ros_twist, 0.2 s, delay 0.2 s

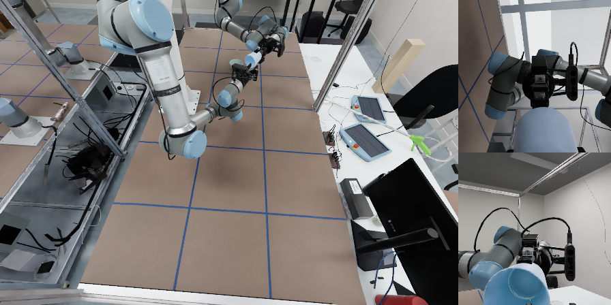R 490 -78 360, 49 87 9, 87 -49 1, 39. L 503 10 367, -58 -81 -9, -5 -7 100, 64. Camera 403 -1129 998, -2 57 -82, 100 6 1

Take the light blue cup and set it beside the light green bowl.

right_twist: {linear: {x: -0.012, y: -0.021, z: 0.046}, angular: {x: 0.00, y: 0.00, z: 0.00}}
right_gripper: {position: 0.040}
left_twist: {linear: {x: 0.000, y: 0.000, z: 0.000}, angular: {x: 0.00, y: 0.00, z: 0.00}}
left_gripper: {position: 0.024}
